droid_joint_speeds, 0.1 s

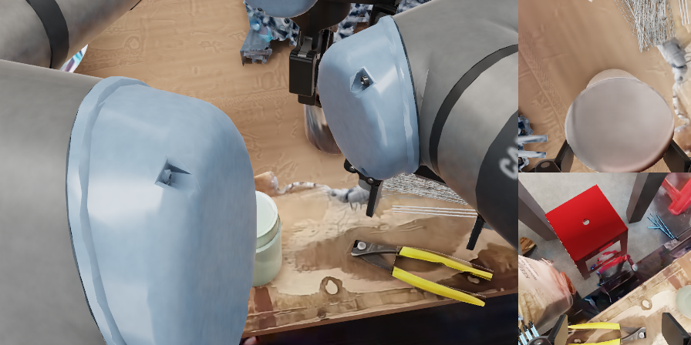R joints -51 -108 -89 -85 103 229, 476 -11 202, -28 6 -96, 20 98 0, 88. L joints -93 -130 -70 -69 90 91, 736 128 100, 0 0 -100, -100 9 0, 84. Camera 139 31 743, 56 17 -81, 22 -97 -6

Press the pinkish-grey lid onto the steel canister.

[0.00, 0.00, 0.00, 0.00, 0.00, 0.00, 0.00, 0.00, 0.00, 0.00, 0.00, 0.00, 0.00, 0.50]
